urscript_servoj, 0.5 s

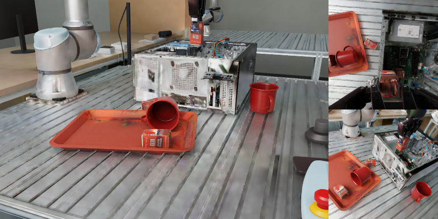R joints 84 -90 99 -100 -90 -9, 504 83 266, 0 0 -100, -8 100 0, 38. Camera 796 -886 352, -36 87 -34, 92 38 0
servoj([1.4721, -1.5754, 1.7313, -1.7490, -1.5773, -0.1624])
rq_move(145)

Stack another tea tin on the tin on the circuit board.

servoj([1.6248, -1.3930, 1.7966, -1.9929, -1.5832, 0.0669])
rq_move(255)
